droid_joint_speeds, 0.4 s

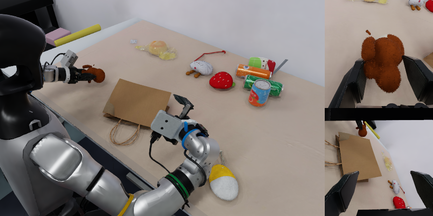R joints -31 -56 3 18 36 -44 73, 295 -149 170, 34 93 -11, 59 -12 80, 81. L joints -3 42 31 -16 -47 51 -17, 317 282 60, 90 -19 -39, -12 -97 20, 48. Camera -70 -476 640, 53 50 -69, 69 -72 0

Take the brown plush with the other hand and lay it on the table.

[-0.01, -0.08, 0.12, 0.03, 0.05, -0.06, -0.07, 0.01, 0.04, -0.08, -0.11, 0.14, 0.14, -0.22, -0.06, 0.93]
